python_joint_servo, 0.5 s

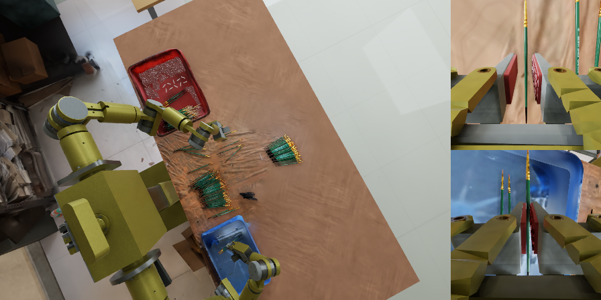R joints -65 62 -120 116 74 -128 51, 259 -390 89, -45 15 -88, -13 97 22, 4. L joints -123 -98 147 -86 -15 103 -51, 508 146 32, 21 -3 -98, -17 -99 0, 16. Camera 426 -26 1287, 4 7 -100, 89 -46 0
right.servo_j([-1.141, 1.075, -2.096, 2.027, 1.285, -2.240, 0.894])
right.gripper.move(0.004)
left.servo_j([-2.150, -1.717, 2.562, -1.505, -0.256, 1.793, -0.882])
left.gripper.move(0.016)

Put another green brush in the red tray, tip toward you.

right.servo_j([-1.148, 1.066, -2.097, 2.036, 1.283, -2.242, 0.916])
right.gripper.move(0.000)
left.servo_j([-2.146, -1.717, 2.565, -1.496, -0.254, 1.784, -0.880])
left.gripper.move(0.018)
